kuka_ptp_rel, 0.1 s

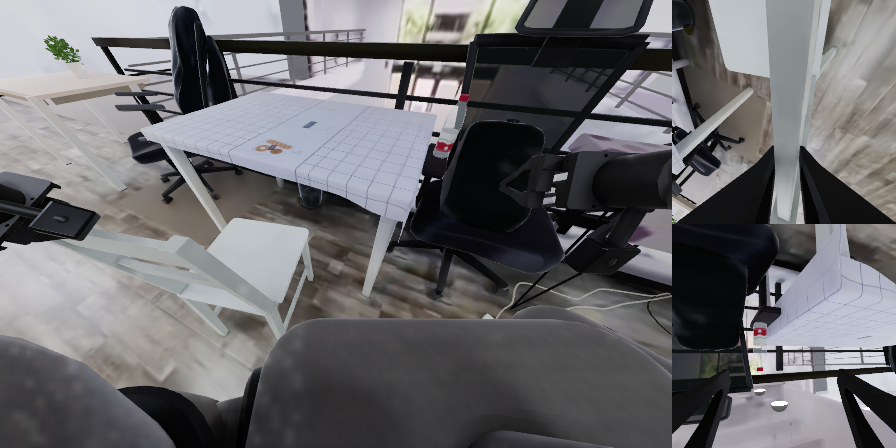R joints 43 70 121 -140 16 -68 -81, 320 -261 154, 78 -1 -62, 4 100 3, 89. L joints -90 119 -83 -106 -12 -27 -54, 284 521 84, 36 15 -92, -93 17 -34, 19. Torso joints 360. Base. Camera 67 60 332, 69 0 -73, 0 -100 0

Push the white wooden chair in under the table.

L: PTP_REL {A1 -0.04, A2 0.28, A3 0.02, A4 0.17, A5 -0.33, A6 0.05, A7 -0.40}
L: GRIP(0.0)
SET_base({forward 5.0, left -0.6, turn_left -0.47})
